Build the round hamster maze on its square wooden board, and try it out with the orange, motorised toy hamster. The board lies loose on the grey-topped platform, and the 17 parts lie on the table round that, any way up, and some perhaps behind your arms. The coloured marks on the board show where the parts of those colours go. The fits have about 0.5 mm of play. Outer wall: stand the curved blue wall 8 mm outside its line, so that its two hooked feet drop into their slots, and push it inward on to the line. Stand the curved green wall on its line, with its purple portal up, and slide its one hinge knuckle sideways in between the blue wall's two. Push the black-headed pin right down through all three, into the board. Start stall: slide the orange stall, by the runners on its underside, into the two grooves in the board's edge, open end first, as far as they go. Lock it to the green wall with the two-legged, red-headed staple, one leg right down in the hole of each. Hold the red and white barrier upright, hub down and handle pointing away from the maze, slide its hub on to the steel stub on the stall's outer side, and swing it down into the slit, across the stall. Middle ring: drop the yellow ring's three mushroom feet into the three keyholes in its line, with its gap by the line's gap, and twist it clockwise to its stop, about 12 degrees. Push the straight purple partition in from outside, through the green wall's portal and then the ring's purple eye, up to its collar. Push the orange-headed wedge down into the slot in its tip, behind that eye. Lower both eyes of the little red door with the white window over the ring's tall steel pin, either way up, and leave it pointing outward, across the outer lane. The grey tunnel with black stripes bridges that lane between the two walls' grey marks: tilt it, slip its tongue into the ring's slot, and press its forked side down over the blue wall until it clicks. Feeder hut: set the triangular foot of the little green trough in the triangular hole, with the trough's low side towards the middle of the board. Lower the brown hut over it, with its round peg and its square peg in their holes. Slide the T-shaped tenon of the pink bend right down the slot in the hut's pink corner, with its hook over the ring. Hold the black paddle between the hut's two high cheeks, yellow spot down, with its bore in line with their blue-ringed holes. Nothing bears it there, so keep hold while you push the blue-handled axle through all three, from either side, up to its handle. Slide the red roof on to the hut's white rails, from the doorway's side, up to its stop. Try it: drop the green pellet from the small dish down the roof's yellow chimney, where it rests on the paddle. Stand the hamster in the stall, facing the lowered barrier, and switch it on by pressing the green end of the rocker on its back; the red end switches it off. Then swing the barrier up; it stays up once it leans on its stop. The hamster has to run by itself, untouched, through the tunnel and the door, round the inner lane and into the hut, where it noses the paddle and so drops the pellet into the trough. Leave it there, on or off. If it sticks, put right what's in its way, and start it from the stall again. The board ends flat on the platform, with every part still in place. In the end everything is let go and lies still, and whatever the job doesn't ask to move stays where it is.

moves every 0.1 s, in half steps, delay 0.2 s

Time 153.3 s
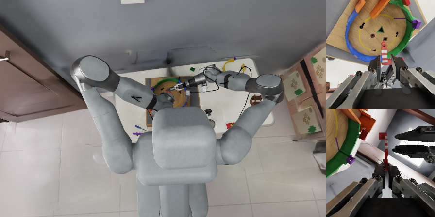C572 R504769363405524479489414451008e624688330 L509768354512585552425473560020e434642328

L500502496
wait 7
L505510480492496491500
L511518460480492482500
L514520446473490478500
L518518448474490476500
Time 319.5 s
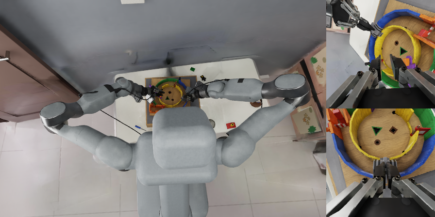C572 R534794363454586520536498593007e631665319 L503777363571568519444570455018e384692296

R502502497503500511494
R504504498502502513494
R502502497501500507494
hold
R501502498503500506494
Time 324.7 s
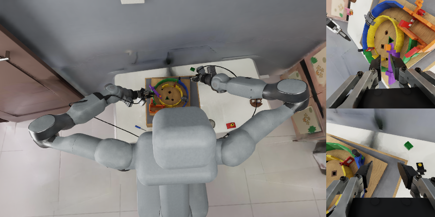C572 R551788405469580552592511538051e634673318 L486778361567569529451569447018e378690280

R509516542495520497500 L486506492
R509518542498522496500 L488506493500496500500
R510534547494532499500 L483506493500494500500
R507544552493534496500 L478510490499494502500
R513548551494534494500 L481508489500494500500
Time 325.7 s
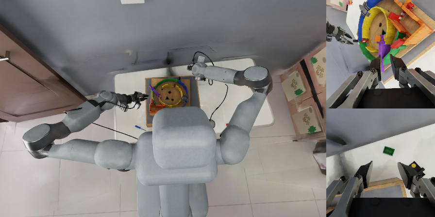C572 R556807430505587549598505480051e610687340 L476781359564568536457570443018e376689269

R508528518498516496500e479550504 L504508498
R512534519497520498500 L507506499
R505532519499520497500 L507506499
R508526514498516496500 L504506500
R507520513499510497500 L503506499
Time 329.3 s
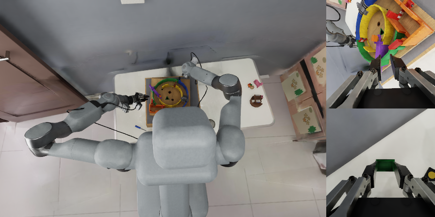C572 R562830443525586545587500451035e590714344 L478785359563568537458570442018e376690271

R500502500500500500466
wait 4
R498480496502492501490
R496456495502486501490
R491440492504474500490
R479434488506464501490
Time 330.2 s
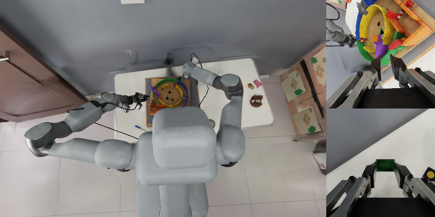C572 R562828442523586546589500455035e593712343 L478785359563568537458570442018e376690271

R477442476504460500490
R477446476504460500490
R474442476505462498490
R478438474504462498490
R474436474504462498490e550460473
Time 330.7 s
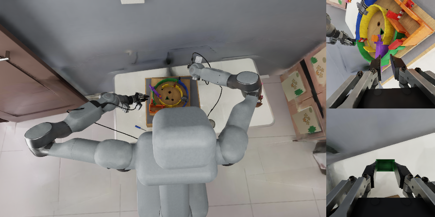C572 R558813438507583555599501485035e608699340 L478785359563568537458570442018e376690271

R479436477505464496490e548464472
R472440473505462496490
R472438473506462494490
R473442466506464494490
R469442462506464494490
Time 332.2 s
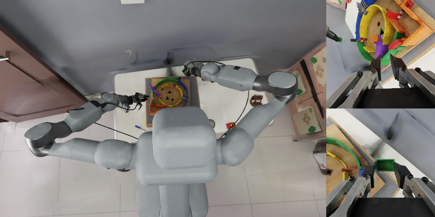C572 R535781410469581550567482572035e627673326 L478785359563568537458570442018e376690271

R462498449498462492490
R464502450498464492490
R461504448498464492490
R462506449497462494490
R466508455496462495490
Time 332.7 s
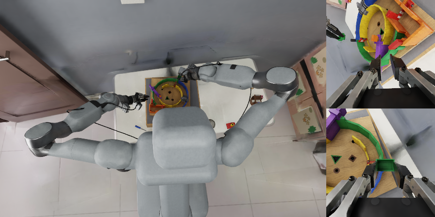C572 R524781395461585536537479590035e622666328 L478785359563568537458570442018e376690271

R468514459494464494490
R468518459494464494490
R470520460493464496490
R473524462490464497490
R476530466490464497490
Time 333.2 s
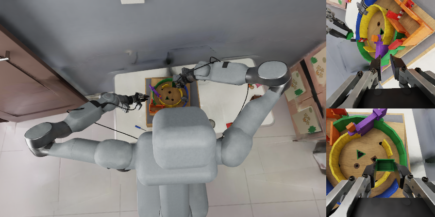C572 R515785381455588516503484599035e614663334 L478785359563568537458570442018e376690271

R478532469492466498490
R478534469491466500490
R480534470488466500490
R489524487494480499490
R491520492496484500490
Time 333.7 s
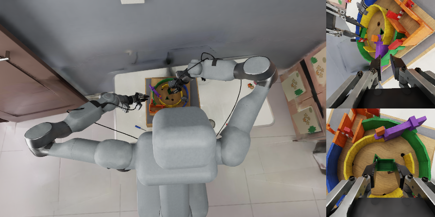C572 R508792370455589492469493595035e603666341 L478785359563568537458570442018e376690271

R488520484492476502490
R487522486492478502490
R492520498497488501490
R496516500500494500490
R498514496497494501490
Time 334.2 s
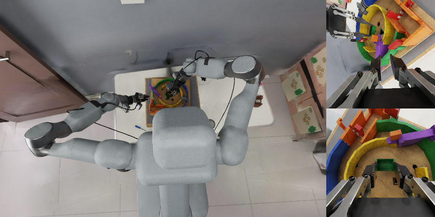C572 R506798365457588478452499588035e595672346 L478785359563568537458570442018e376690271

R499512497497494501490
R497512501
R498512499500496500490
R498512496497494501490
R498508499
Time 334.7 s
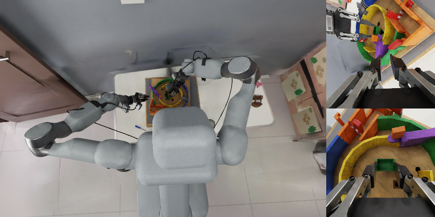C572 R505801365458587475449499586035e592675347 L478785359563568537458570442018e376690271

hold
hold
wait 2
R500504500503500499490
R500508500505500498490
R502508497
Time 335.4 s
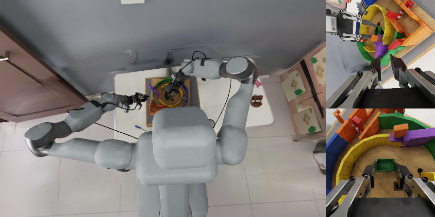C572 R505803364458587474447500585035e591677348 L478785359563568537458570442018e376690271

R502508497
R502508501
R502508501
R502506501
R502506501
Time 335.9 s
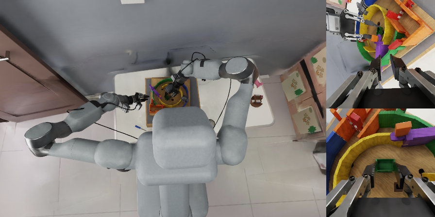C572 R505805364458587475447499585035e590677348 L478785359563568537458570442018e376690271

R502506501
R502506501
R502506501
R502506501e508510498
R502508501e508510498
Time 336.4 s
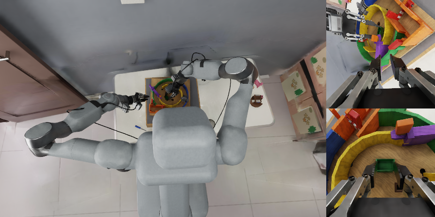C572 R505806364458588475447499585035e590678348 L478785359563568537458570442018e376690271

R500508500
R500510500
R500500500
hold
hold
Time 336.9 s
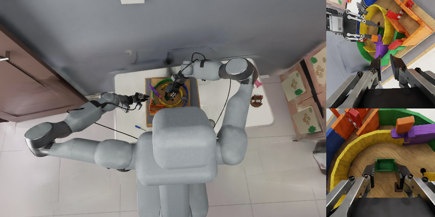C572 R505806364459587475447499585035e591679348 L478785359563568537458570442018e376690271

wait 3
R502502501
hold
R499504502
R501504503
R502506504
R501508503
R501510503
R500506500
R502504501
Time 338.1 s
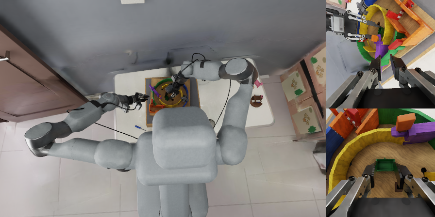C572 R506807364458587475447499585035e591679348 L478785359563568537458570442018e376690271

R502504501
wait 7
R502504501500500500517
R502504501500500500517
R502504501500500500514
R502500501501500498505
hold
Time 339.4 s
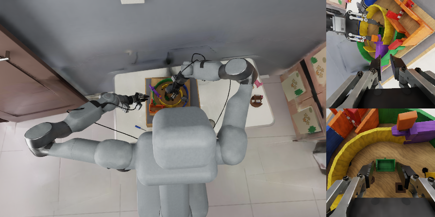C572 R506808364458587475447499585048e591680348 L478785359563568537458570442018e376690271

hold
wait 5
R503492502
R507484504
R515470511
R520460514
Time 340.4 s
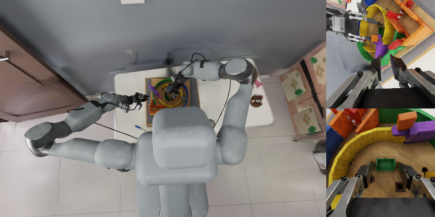C572 R506807364459588476447499585050e591679348 L478785359563568537458570442018e376690271

R524458523502502501500
R527462529502504501500
R542472535503506499519
R555480540506506497519
R560484541506506497513
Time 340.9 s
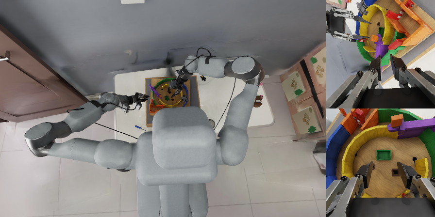C572 R511799368459588476448498585050e595674346 L478785359563568537458570442018e376690271

R559486538505508496500
R563492538505508496500
R567492540506508494500
R569494537506508494500
R569496532505508496500e536502481
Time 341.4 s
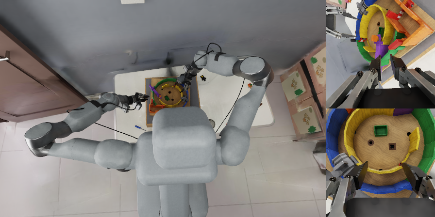C572 R527795379461591484453496588069e603670342 L478785359563568537458570442018e376690271

R571498529503508495500e538504482
R539498517502506497500
R538498514504506498500
R556500518505506496500
R575502522503508495500
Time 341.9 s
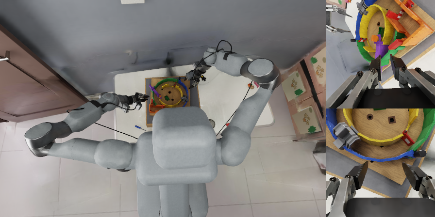C572 R542795385465593489458495591069e610669338 L478785359563568537458570442018e376690271

R542500515
R545500514502506497500
R560500516503506495500
R577502518502508492500
R546502512501506494500
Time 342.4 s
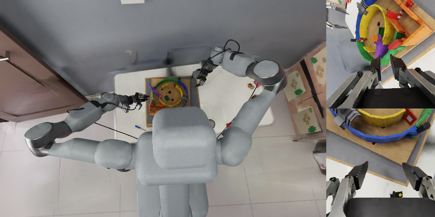C572 R555795389468594493462494592069e614669335 L478785359563568537458570442018e376690271

R543500508502506497500
R561502509503506495500
R577504509502508492500
R544502507502506497500
R545500505502506497500e520506486
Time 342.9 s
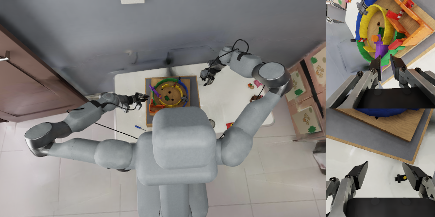C572 R570796392473596497467494594069e619668332 L478785359563568537458570442018e376690271

R562502505501506494500
R575502506501508494500
R545500505500506496500
R547502502500506496500
R560502499501506494500
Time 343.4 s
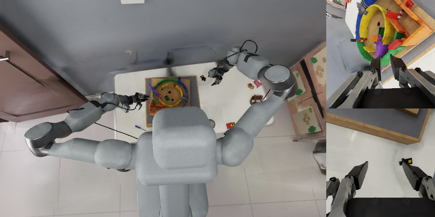C572 R584797394478597499472494596069e623668328 L478785359563568537458570442018e376690271

R579504499502510492500
R548502500501506494500
R547502499500506496500
R559502497501506494500
R579504494500508491500
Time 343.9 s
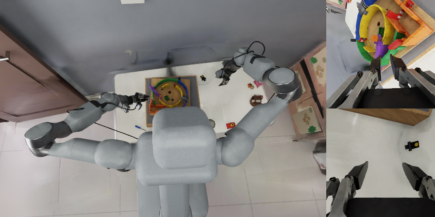C572 R597798393483599501476495597069e626668325 L478785359563568537458570442018e376690271

R548502497500506496500
R546502496500506496500e515508486
R560504491499506493500
R575504489499510493500
R546504492500506496500
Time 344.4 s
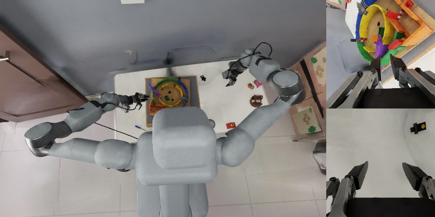C572 R612798392489599502481495598069e630669322 L478785359563568537458570442018e376690271

R547504490500506496500
R558504487499506493500
R576506483499510490500
R547502490500506496500
R545502489500506496500
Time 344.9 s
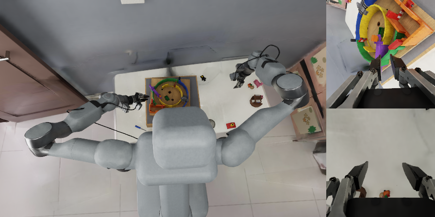C572 R626800389495600502486497599069e633670319 L478785359563568537458570442018e376690271

R560506483499508493500
R575508478499508493500
R546504487500506496500
R545506486498506495500
R556508481499506493500
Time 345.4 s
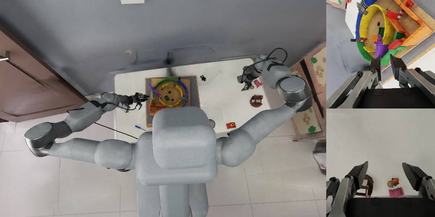C572 R640801385500600502492498600069e636671315 L478785359563568537458570442018e376690271

R572512474498508492500e518516480
R545508482498506496500
R539506483500508496500
R553508475499508493500
R568512465498510492500
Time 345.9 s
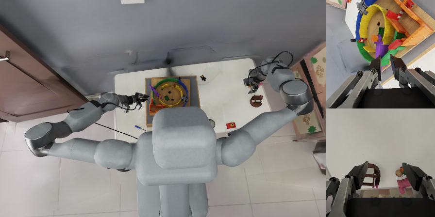C572 R653803381506600501497499600069e638673312 L478785359563568537458570442018e376690271

R542508478498506495500
R537508479498506495500
R541508477498506495500
R547510474498506495500
R540508479500506496500
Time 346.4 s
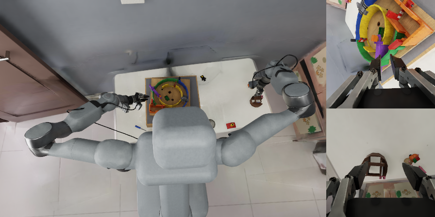C572 R664805376512599499502501600069e640674310 L478785359563568537458570442018e376690271

R530506483
R522510485499502497500
R517512491
R512514491498502499500
R510510494
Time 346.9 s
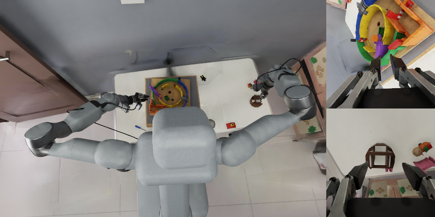C572 R672807371515599499505501600069e641675308 L478785359563568537458570442018e376690271

R509510496
R508510498501502498500
R507510495
R505506496
R502504497
